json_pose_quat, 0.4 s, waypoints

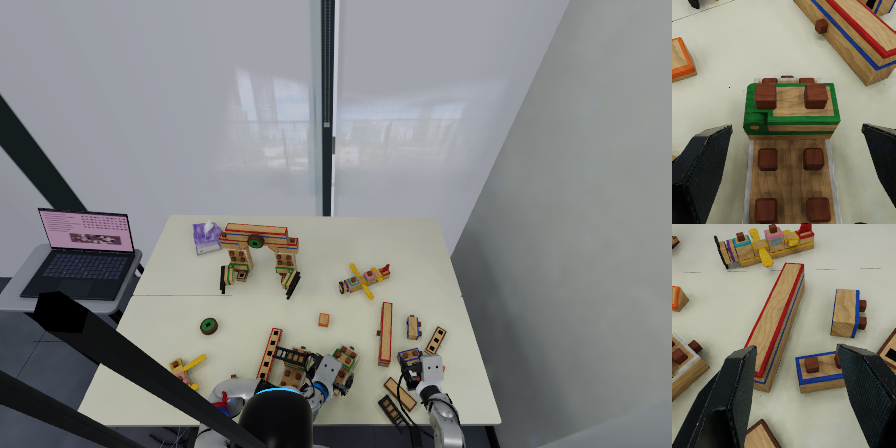R 258 -302 124, 90 16 -40, 13 -99 -11, 47. L 260 -108 72, 71 -49 -51, -57 -82 0, 79. Camera -62 -68 1000, 68 -4 -73, -3 -100 2
{"right": {"position": [0.258, -0.302, 0.124], "rotation": [0.081, -0.835, -0.024, -0.544], "gripper": 0.047}, "left": {"position": [0.260, -0.108, 0.072], "rotation": [0.146, 0.831, -0.258, 0.471], "gripper": 0.079}}

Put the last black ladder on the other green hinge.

{"right": {"position": [0.159, -0.289, 0.087], "rotation": [0.124, -0.827, -0.192, -0.513], "gripper": 0.048}, "left": {"position": [0.238, -0.017, 0.139], "rotation": [0.148, 0.830, -0.256, 0.473], "gripper": 0.080}}
